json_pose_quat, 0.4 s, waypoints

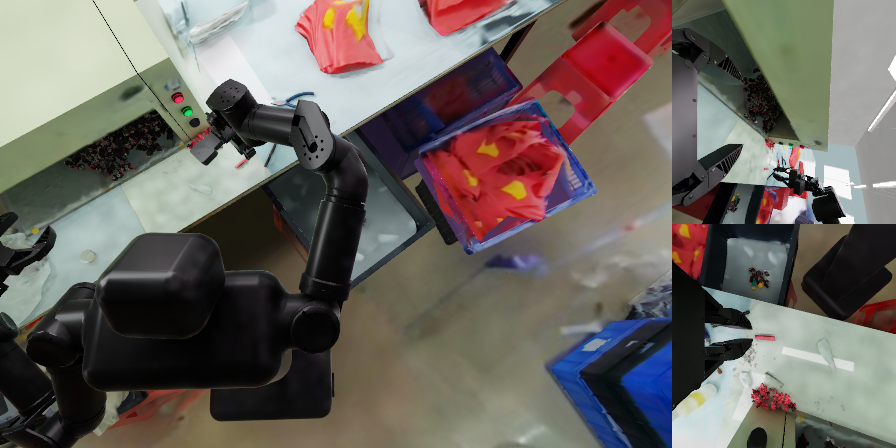R 480 -14 55, -1 1 -100, 68 74 0, 16. L 261 451 196, 89 -34 -29, -36 -93 -1, 94. Camera 2 -260 1117, 24 -1 -97, -2 -100 0
{"right": {"position": [0.480, -0.014, 0.055], "rotation": [0.005, -0.363, -0.932, -0.001], "gripper": 0.016}, "left": {"position": [0.261, 0.451, 0.196], "rotation": [0.103, 0.789, -0.151, 0.586], "gripper": 0.094}}

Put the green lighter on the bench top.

{"right": {"position": [0.453, -0.121, 0.125], "rotation": [0.001, -0.242, -0.970, 0.000], "gripper": 0.036}}
